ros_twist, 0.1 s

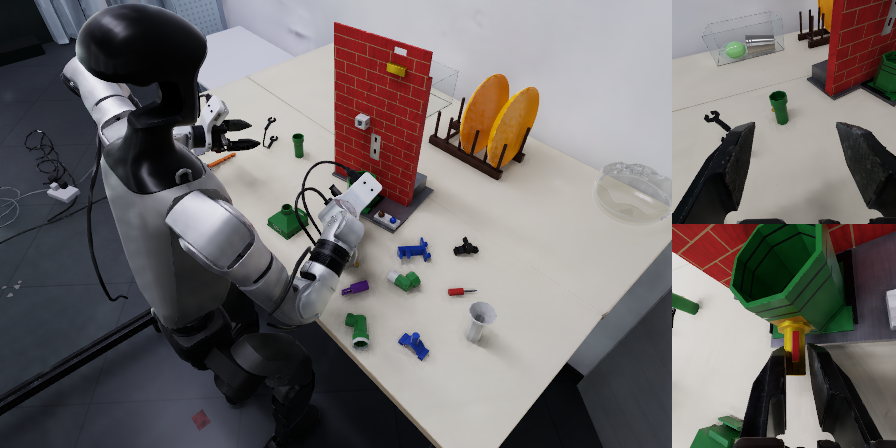R 340 -16 30, 61 54 -59, 23 -83 -51, 14. L 262 229 121, 95 -19 -25, -23 -96 -14, 59. Camera -118 -534 683, 44 54 -72, 77 -64 0

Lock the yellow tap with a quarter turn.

right_twist: {linear: {x: 0.000, y: 0.001, z: 0.001}, angular: {x: -0.54, y: -0.01, z: -0.08}}
right_gripper: {position: 0.000}
left_twist: {linear: {x: 0.000, y: 0.000, z: 0.000}, angular: {x: 0.00, y: 0.00, z: 0.00}}
left_gripper: {position: 0.060}
